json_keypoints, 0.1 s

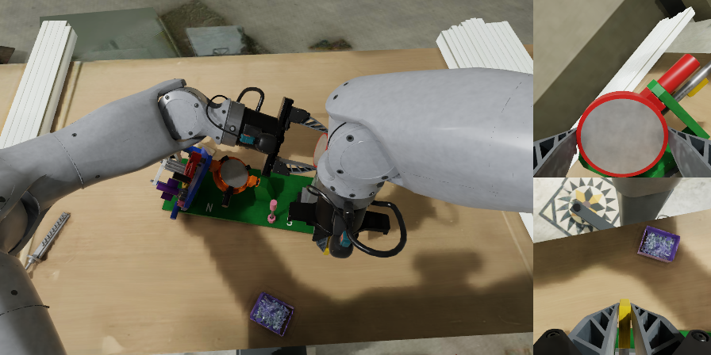R 233 -92 237, -26 5 -97, 20 98 0, 8. L 411 -102 255, -18 -95 -26, -65 31 -69, 65. Camera 101 15 757, 46 -2 -89, -5 -100 0
{"right": {"points": [263.9, -98.1, 352.5, 230.4, -105.6, 236.7, 236.1, -78.4, 236.6]}, "left": {"points": [432.4, 11.9, 286.2, 382.7, -88.7, 225.9, 438.6, -115.3, 284.9]}}

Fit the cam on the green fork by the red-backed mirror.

{"right": {"points": [267.2, -98.1, 352.4, 234.3, -101.1, 236.6, 238.4, -81.6, 236.7]}, "left": {"points": [432.4, 12.1, 286.1, 396.2, -95.0, 239.9, 425.4, -108.8, 270.7]}}
